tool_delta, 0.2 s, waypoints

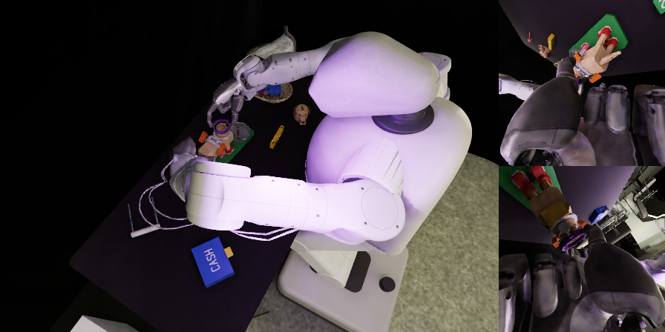R -94 889 696, -9 76 -64, 99 1 -13, 56, tips -55 -62 202, -54 -133 202, -25 -77 96, -5 -81 91, 14 -87 80. L -161 893 573, 29 87 40, -80 0 60, 77, tips -53 51 200, -53 142 199, -22 72 103, -2 75 100, 16 82 87. Camera 1045, 0 86 51, 100 0 0

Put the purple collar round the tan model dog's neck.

R506501508500500500487t500500500i500500500m500500500r500500500 L500500500500500500502t500501500i500499500
